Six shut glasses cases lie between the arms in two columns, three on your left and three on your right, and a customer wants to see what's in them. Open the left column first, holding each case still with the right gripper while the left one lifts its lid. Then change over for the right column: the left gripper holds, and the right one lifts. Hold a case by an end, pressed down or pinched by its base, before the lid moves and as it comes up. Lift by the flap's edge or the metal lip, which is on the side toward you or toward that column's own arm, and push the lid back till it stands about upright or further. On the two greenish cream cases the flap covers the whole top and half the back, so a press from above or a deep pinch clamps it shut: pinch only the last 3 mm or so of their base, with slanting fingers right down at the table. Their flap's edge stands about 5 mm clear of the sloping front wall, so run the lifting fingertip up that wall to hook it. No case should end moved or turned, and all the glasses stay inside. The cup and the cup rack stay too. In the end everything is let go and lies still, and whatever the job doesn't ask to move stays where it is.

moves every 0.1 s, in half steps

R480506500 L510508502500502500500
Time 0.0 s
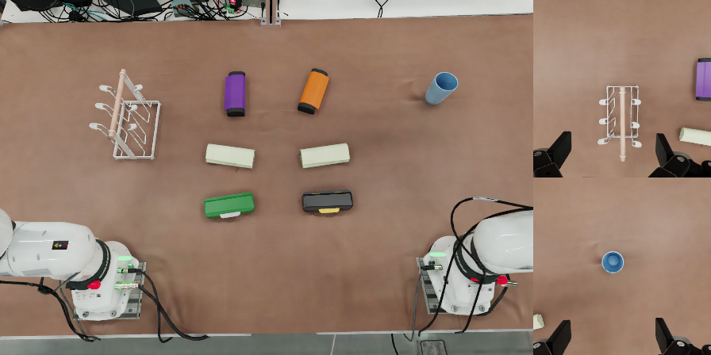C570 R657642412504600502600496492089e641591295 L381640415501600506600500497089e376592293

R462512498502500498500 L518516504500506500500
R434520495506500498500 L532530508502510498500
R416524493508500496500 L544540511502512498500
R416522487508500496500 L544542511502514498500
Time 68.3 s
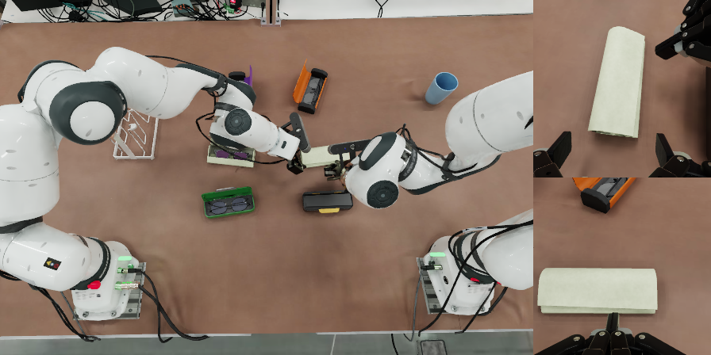C570 R557748351493582557599497516000e617595297 L528751358552584512523499403089e411628331

R502510500502502506500 L500510504
R500506502502502506500 L500508506
R500502504502502506500 L500508506
R500502504502502506500 L500508506
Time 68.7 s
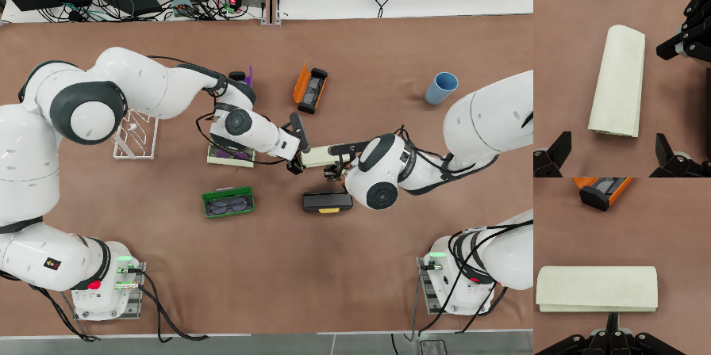C570 R557749350493581558599497515000e617596298 L528751358552585512523500403089e411628331

R502502502 L500506506
R502502502 L502504504
R504504502
R504502502
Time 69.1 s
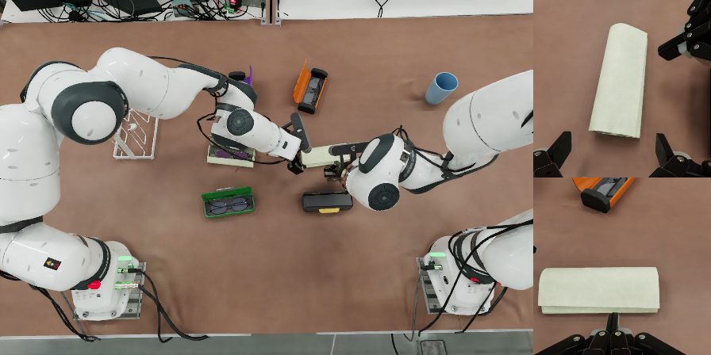C570 R556749351492581558599499515000e617596298 L528752359551585513524500403089e411629332

R504502500
R504500502
R504500502
R504500502
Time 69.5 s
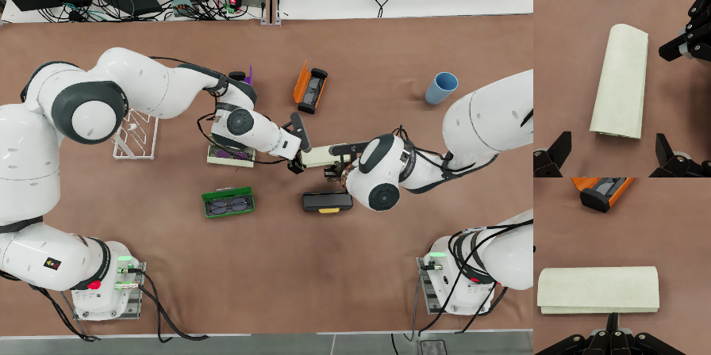C570 R556749351492581558599500515000e616596298 L528752359551585513524500403089e411629332

hold
hold
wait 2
R500512500 L500514498
R500526502 L500528498
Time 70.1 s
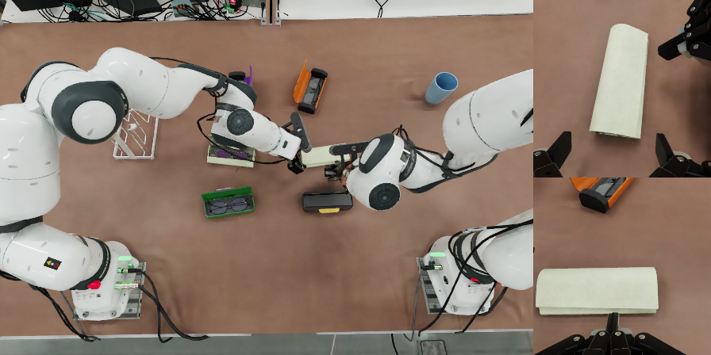C570 R557749351492581558599500515000e616596299 L528752359551585512524499403089e411629332

R500536502 L502538498
R498540504 L506540500
R494532506 L510528502
R492526506 L514518502
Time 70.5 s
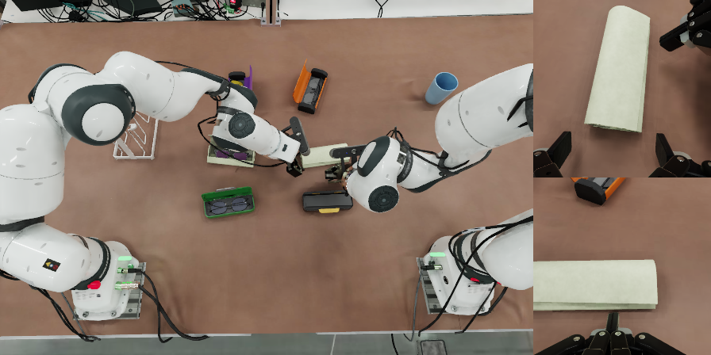C570 R558754351492581558599499515000e614598302 L527758358549586511524499403089e413632333

R492518506 L512512504504500496500
R492514506 L510508504504500496500
R492510506 L510506504504502496500
R492506504 L510502502504502494491
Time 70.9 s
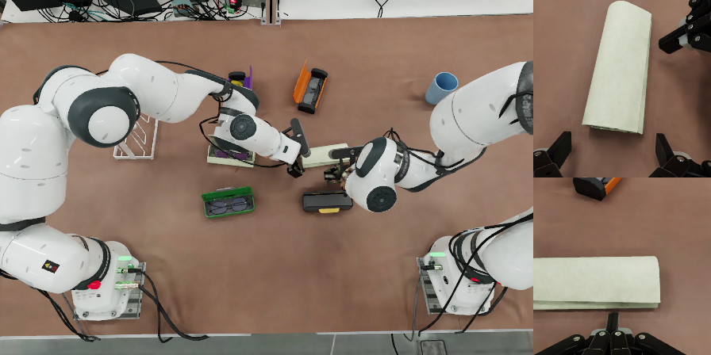C570 R558756351492581558599499515000e613599304 L528760358549586512524499403089e414633333

R494504504 L508500502502502494491
R494502504 L508498502502500494492
R494500504 L508498502
R494500504 L508498502
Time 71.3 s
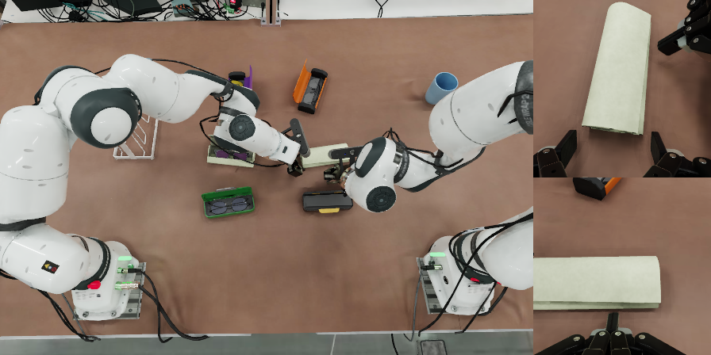C570 R557756351492581558599499515000e613600305 L528760358551585512524500403080e415633332

R494500504 L506498502
R496502502 L504498500
hold
hold
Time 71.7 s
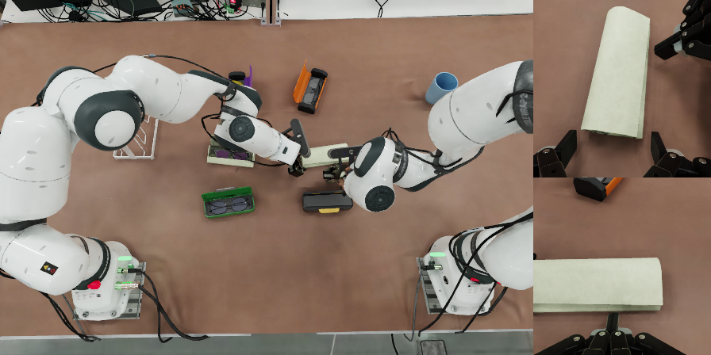C570 R557757352492581558599500514000e612600305 L529760358552585513524500403080e416634332

hold
R498500498 L498502500
R500502498 L498506500
L500506500500500502492
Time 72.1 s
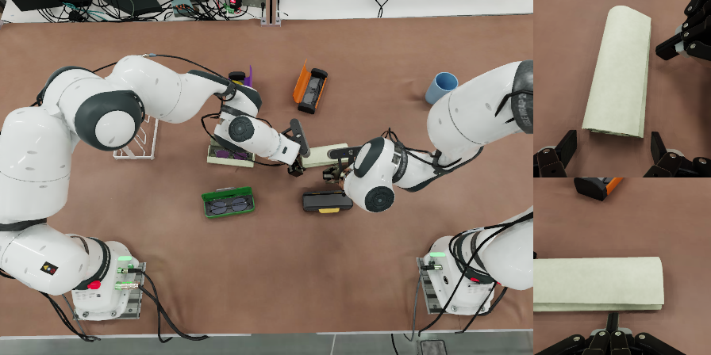C570 R557757351492581558599500515000e612600305 L529760359552585513524500403080e416634332

L500504500500500502492
L502502500500500500493
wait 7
R500500500 L500504500
R500502500 L500506500
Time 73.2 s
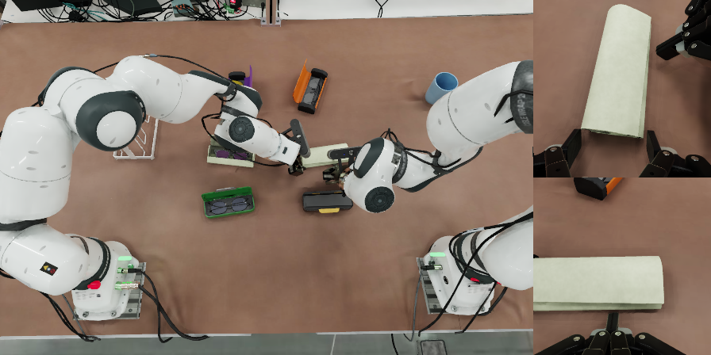C570 R557757351492581558599500515000e612600305 L529761359552585513524500403072e417634332

L500508500
R500504500 L500506498
L500506498
L500506500
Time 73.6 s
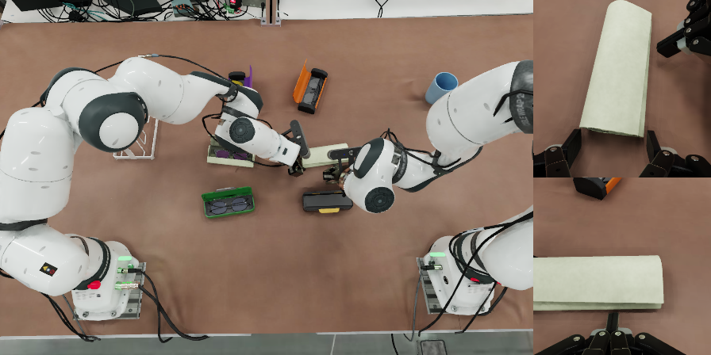C570 R557757351492581558599499515000e612600306 L529762359551585513524500403072e417635332

hold
Re506502510
Re506502508
hold
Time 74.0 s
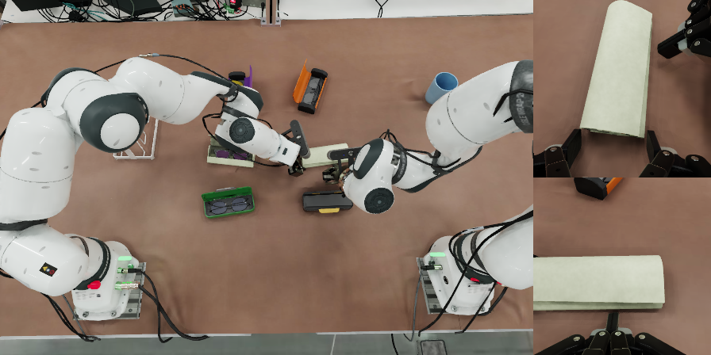C570 R557757351492581559599500515000e612600306 L529762359552585513524500403072e418635332

hold
hold
hold
hold
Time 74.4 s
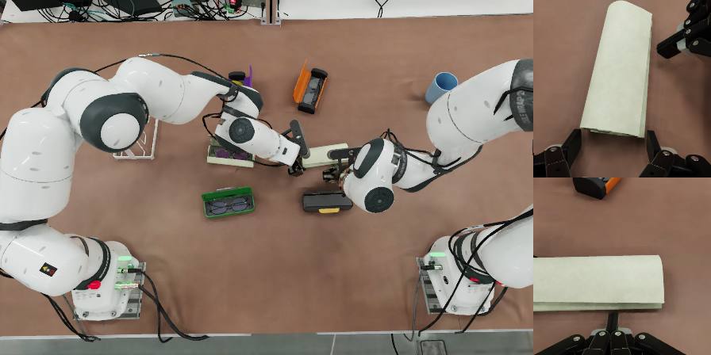C570 R557758351492581558599500514000e613601307 L529762359552585513524500403072e418635332

hold
L500498498
L500492498
L500494498
L500496498
L500496498500500502495
L500496498500500502495
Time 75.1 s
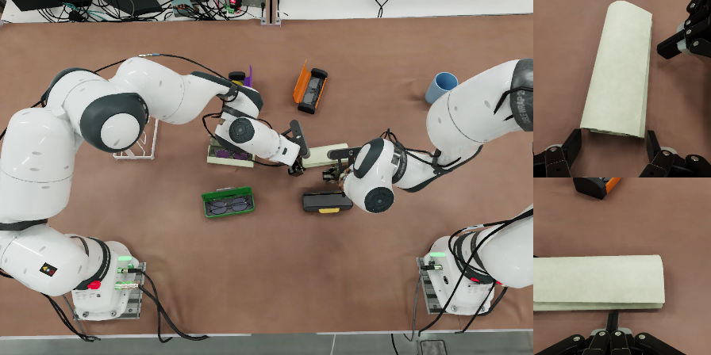C570 R557757351492581558599500514000e613601307 L529762359552585513524500403070e418635332

L500496498
L498498496
L498498496
L498498498
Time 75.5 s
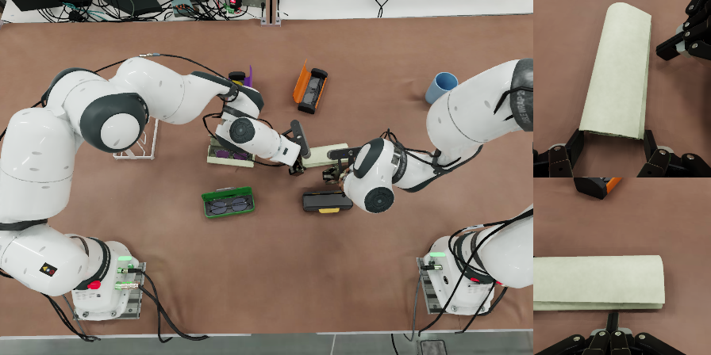C570 R557757351492581558599500515000e613601307 L529762359552585513524500403067e418635332

L496498500
L496498500
L494498502
L494498500
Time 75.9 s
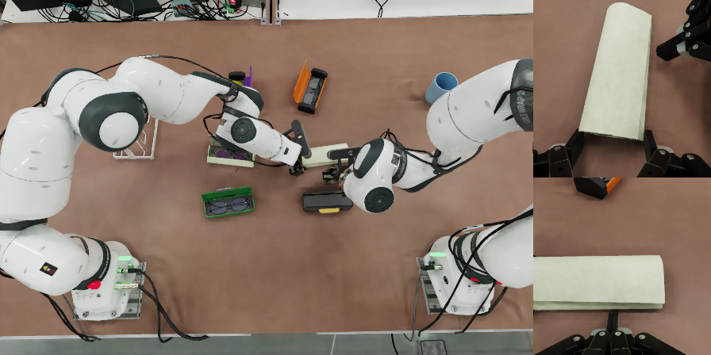C570 R557757351492581558599500515000e613601307 L530762359551585513524500403067e417635332

L494498498500500500491
L496498496500500500491
L498498496500500500492
L496496496500500500495
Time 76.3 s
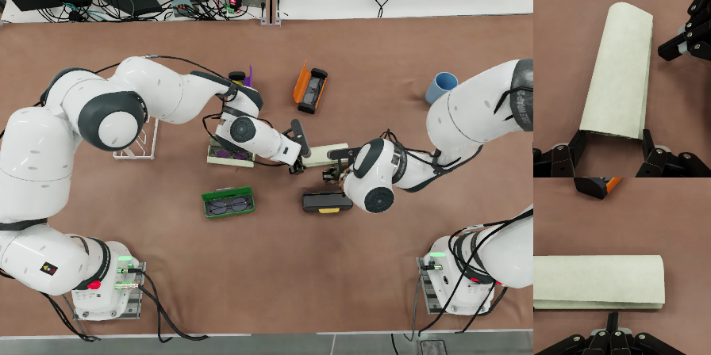C570 R557757351492581558599500515000e613601307 L529761359551585513524500403063e417635332

L496496496500500500495
L496496496500500500495
L496496496
L496496496
L496496496
L496496496
R500504502 L496496496
R500506504 L496496496
R500508508 L496496496
R498508512 L498496498
R498506510 L498496500
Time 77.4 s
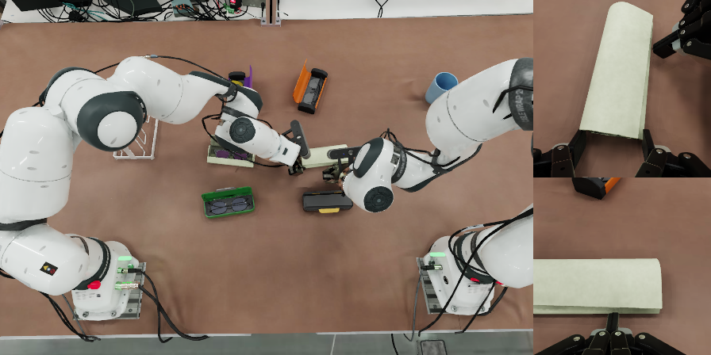C570 R557758352492581558599499514000e612601307 L529761358551585512524500403063e417634332

R498504508 L500496504
R498504506 L502496504
R498502504 L504496504
L504496504
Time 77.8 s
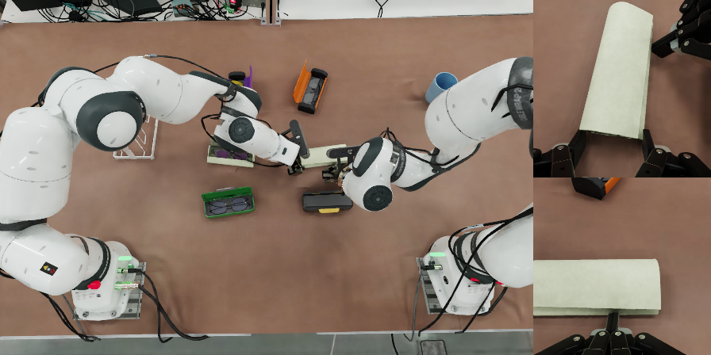C570 R557758353492581558599499514000e612601308 L528761358551585513524500403063e417634332

L506496502
L506496502
L506498502
L504498502
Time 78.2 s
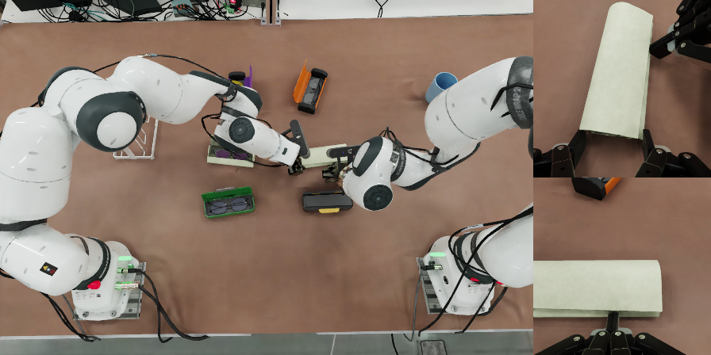C570 R557758353492581558599499515000e612601308 L528761358551585513524500403063e417634331

L504500502
L504500502
L504500502
L504500502
L504500502
L504500502
L504500502
L504500502
hold
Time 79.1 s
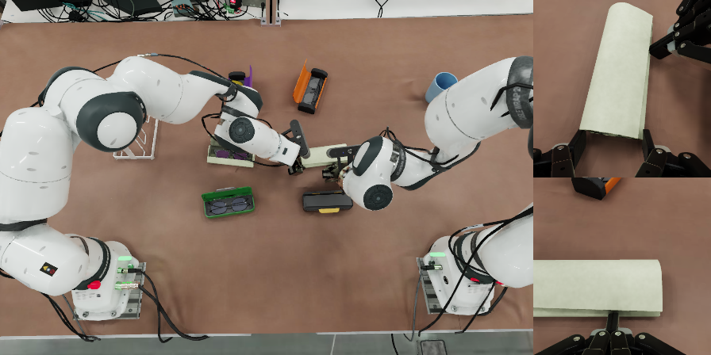C570 R557758353492581558599499515000e612601308 L529761358551585513524500403063e417634331

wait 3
L498504500
L498504500
R500500504 L498502500
R500500508
R498498510
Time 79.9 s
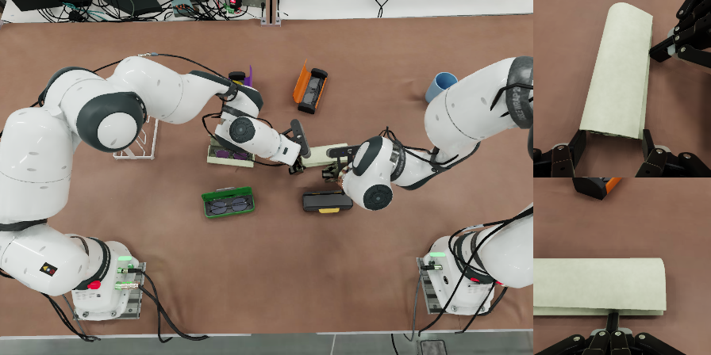C570 R556758353492581558599500515000e612601308 L529760359551585513524501403063e417634331

R498496512
R498492514
R500488516
R500480516
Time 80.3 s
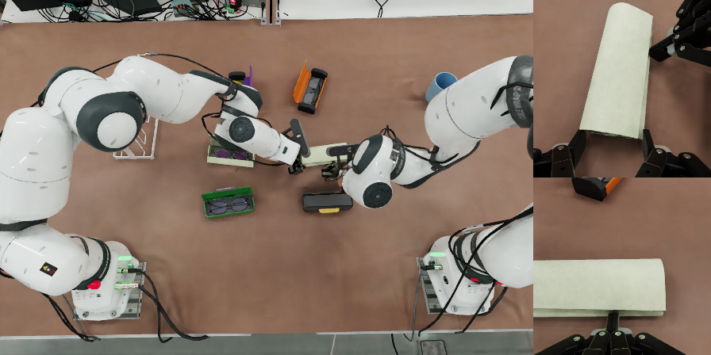C570 R556758354491581558599500514000e612601308 L529761359551585513524501403063e417634331

R500472518 L502500496
R500458526 L502500494
R500446534 L502500494
R501434546 L502500494
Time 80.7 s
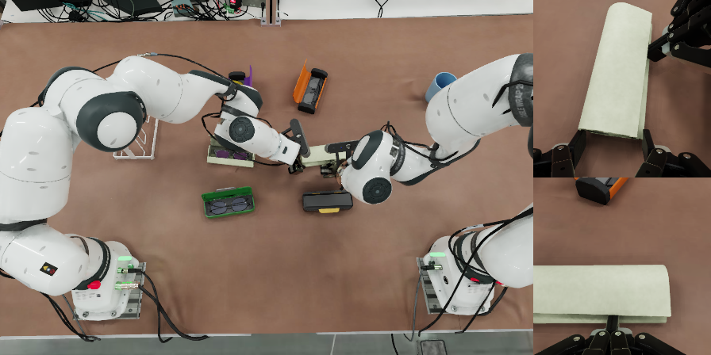C570 R554756356491582557599501515000e613601308 L529761359551585513525500403063e417634331

R503430554 L502500494
R507438544
R510450542
R510462536 L496502504
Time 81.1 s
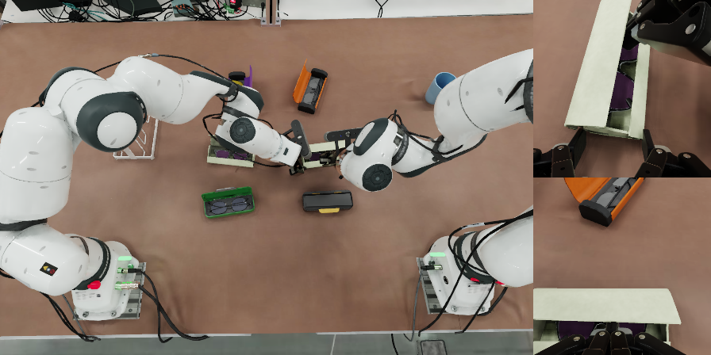C570 R553751363490581558599501516000e615599307 L530760358552585513524500403063e417634331

R510468532 L494502506
R510470530 L494500506
R510474524 L496500504
R510478522 L496500502
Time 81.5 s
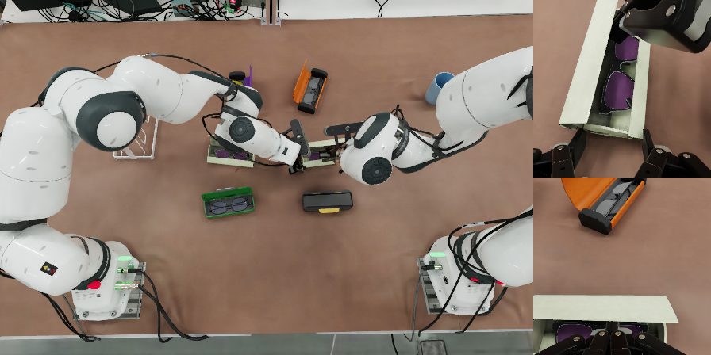C570 R553749366490581558599501516000e616599307 L529760359552585513524500403063e417634332

R510482522
R510484524
R508486526
R508488526
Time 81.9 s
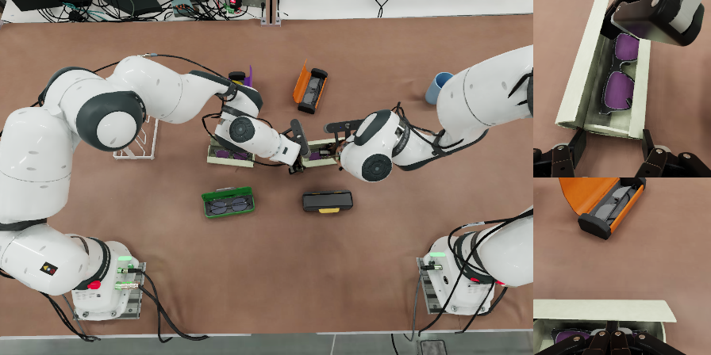C570 R553748368490581558599501516000e616599307 L529760359552585513524500403063e417634332

R508490522
R508492518
R508492514
R506494512
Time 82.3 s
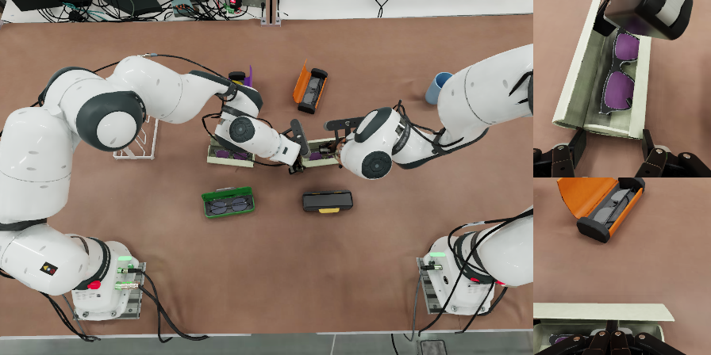C570 R553748370491581558599500515000e616599308 L529760359552585513524500403063e417634332

R506494510
R504494508
R504496504
R502496502
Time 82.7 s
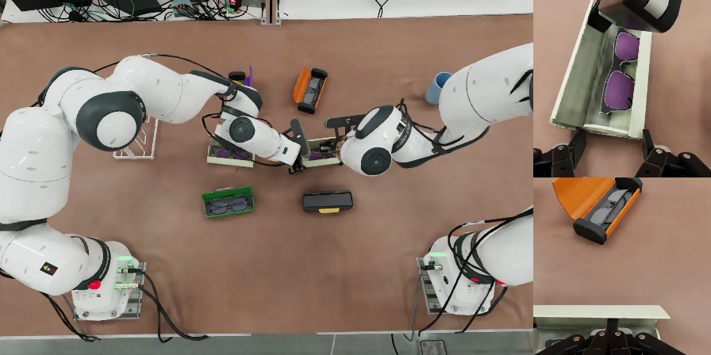C570 R554748371492581558599500515000e617599308 L529760359552585513524500403063e417634332

hold
R498496498
R498498498
R498498496
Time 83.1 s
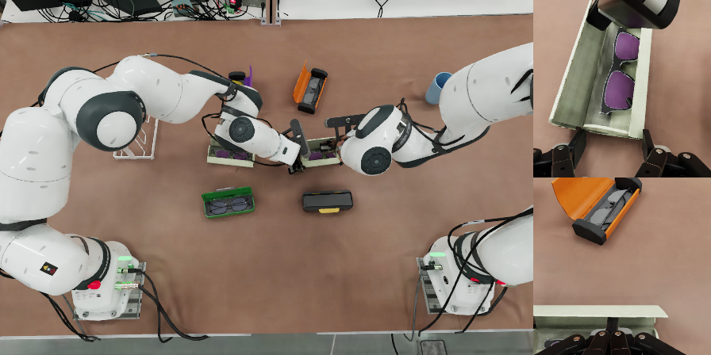C570 R554747371492581558599500515000e617599308 L529761359551585513524500403063e417634332

R498498498
hold
hold
hold
hold
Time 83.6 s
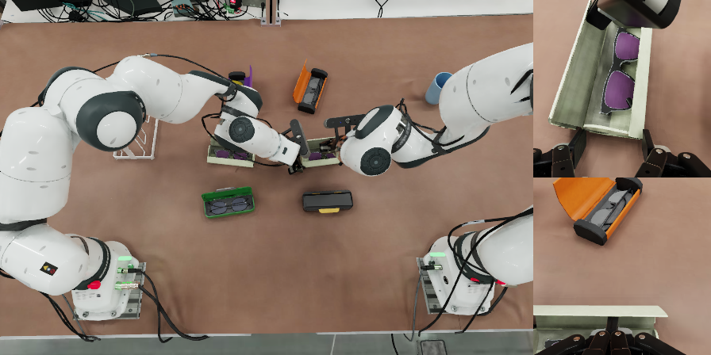C570 R554747371492581558599500515000e617599308 L529761359551585513524500403063e417634332

L500496500500500500527
L500496500500500500527
R504496480 L490490498500500500526
R506494460 L480484496500500500512
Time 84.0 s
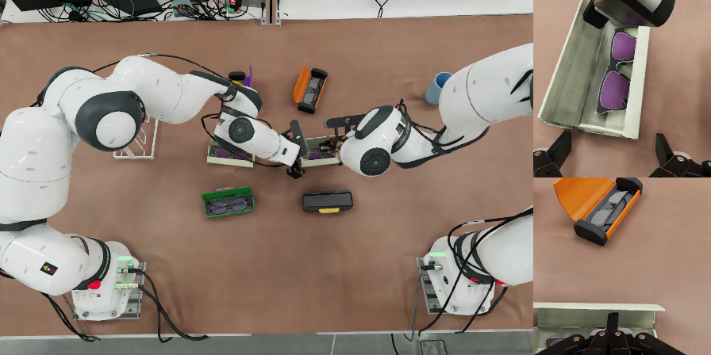C570 R554747371492581558599499515000e617599307 L528761358551585513523500403089e416633331

R507484432 L466476494
R511474410502502500500 L452472493
R515468416 L454474497
R517462410508502502500 L452470491
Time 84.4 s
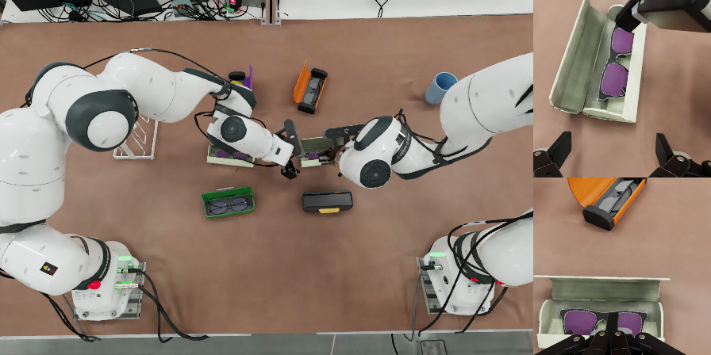C570 R552746361492582557599499516000e617597303 L523757357551585512523500403089e415628329

R517460408508504502500 L452468485500500500500
R519464412508504504500 L456470481
R517466406506504502500 L466470468498504498500
R515468404506504504500 L474472458498508498500
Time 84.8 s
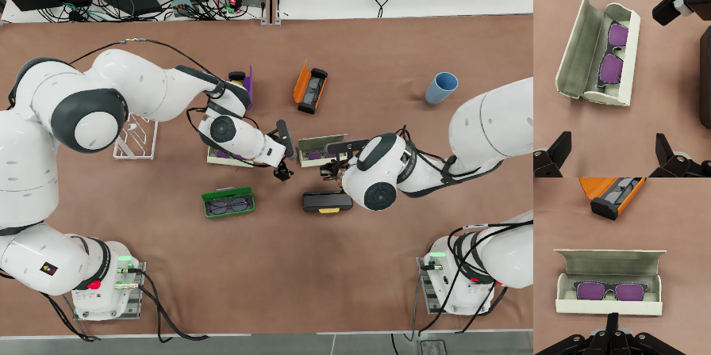C570 R553743348492581559599499515000e619594293 L518753353552585511521499402089e413623326

R515470402506504504500 L483474448498510498500
R513472400506502504500 L495480440498510498500
R513474400504504504500 L507482434498510496500
R511476400 L517484432500510496500
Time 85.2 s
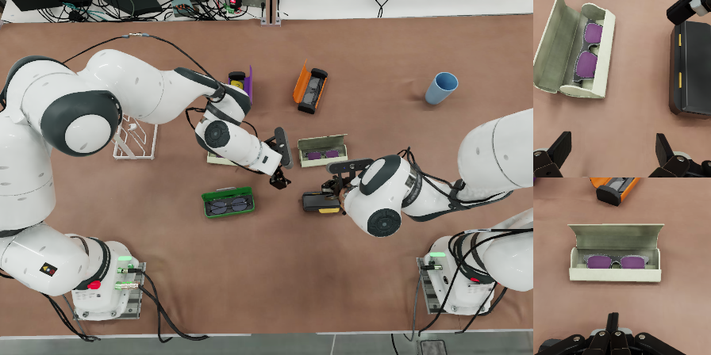C570 R552741333492581559599499514000e620592284 L516751343553585506515497401089e412620324

R511478430 L517488452500506496500
R511484430 L526490460502504494500
R511490426502502502500 L534494466504504492500
R509496412500502502500 L542496460504506490500
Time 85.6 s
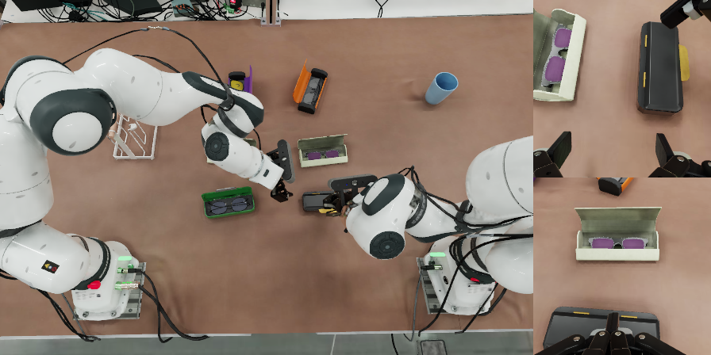C570 R553741321493581559599498513000e622591277 L518749333554584504510498401089e411619324

R505494432 L538502474502504492500
R505504440500500504500 L544510473500502490500
R505512450 L544516477500502490500
R507520452498504504500 L548514477500502488500
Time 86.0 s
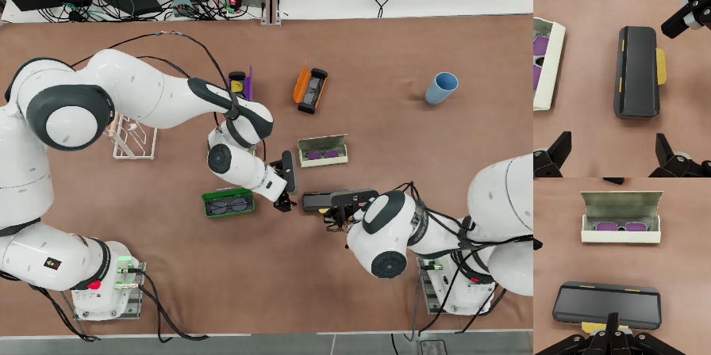C570 R553742313493581559599498514000e622591275 L521750325555583503506500400089e410621326

R505524452 L552510483500500488500
R503528454 L552508491500500488500
R500526462494504502500 L546504503498498488500
R500532470494504500500 L546502511498498488500
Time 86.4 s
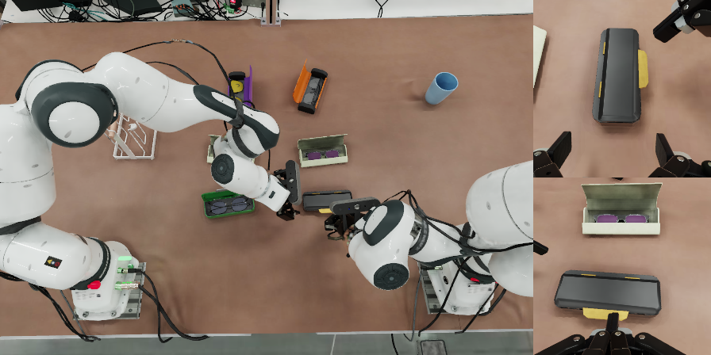C570 R553743308493580559599499514000e621591275 L524751319557582502504500400089e410624329

R500532478494504500500 L544502515498496488500
R496534482494504500500 L544504517500496488500
R492534482494502502500 L544504513500496488500
R486534484494500504500 L546504513500496488500
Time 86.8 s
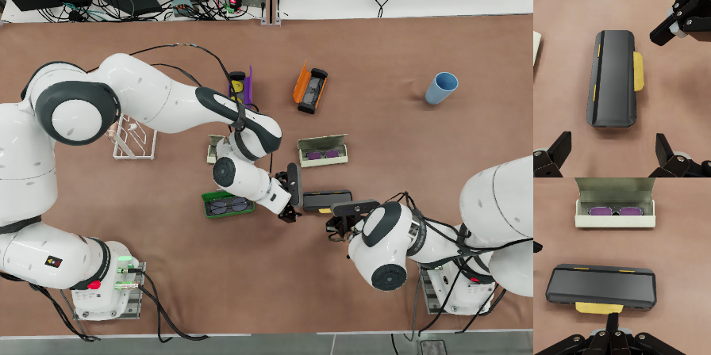C570 R555746307495581558599497512000e619591277 L526752318558582502503501400089e411626330

R484534484496500504500 L546502513498496488500
R484530488 L542500516498496488500
R484524488 L538498520498496490500
R484518490 L536498524498494490500
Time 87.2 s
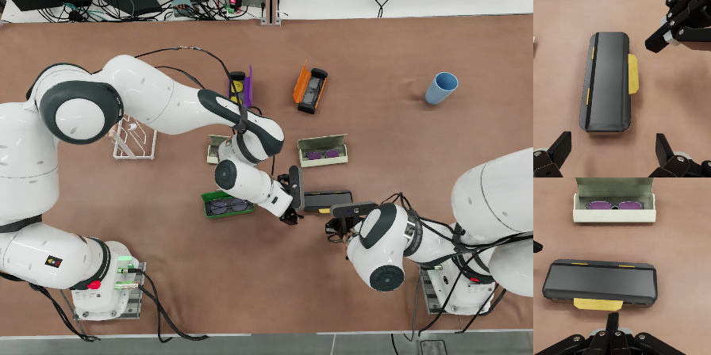C570 R555748307496582558599497512000e616592280 L527753317558581502502501400089e411628331

R484514490 L534496524498494490500
R484512492 L532496524498494490500
R486512492 L532496524498494490500
R488512492 L528498520498496492500
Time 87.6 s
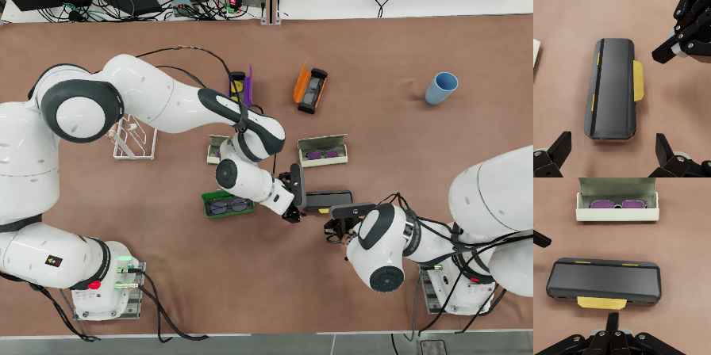C570 R554749306494582557599499512000e615593281 L530752319560580503504501400089e411629332

R492510494 L518502512
R496508498 L510504504
L502504498
hold
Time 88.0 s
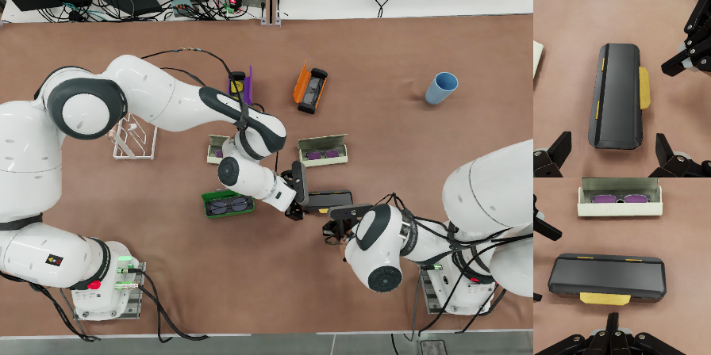C570 R553750305494582556599499512000e614593282 L532753320562578502505499400089e411632334

L498496498
R502496502 L498494500
R500496500 L496496502
R502496502 L496496502
R502496502 L496496502
R502496502 L496496502
R502496502 L496496502
R502496502 L496496502
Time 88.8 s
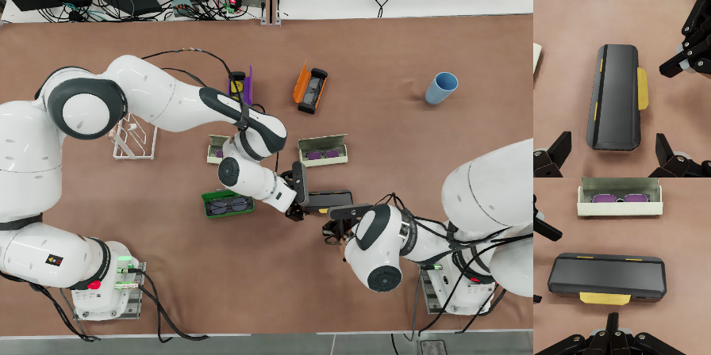C570 R553751305494582556599499512000e613593283 L532753320562578502504499400089e411632334

R502496502 L494498502
R502496502 L494498500
R502496502 L494502498
R502496502 L494502496
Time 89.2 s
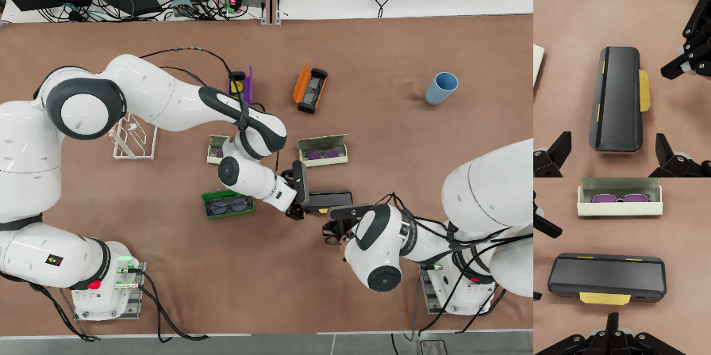C570 R553751305494582556599499512000e613593283 L532752320562578503504500400089e411632334

R502496502 L494504496
R502496502 L494504496
R502496502 L496502498
R502496502
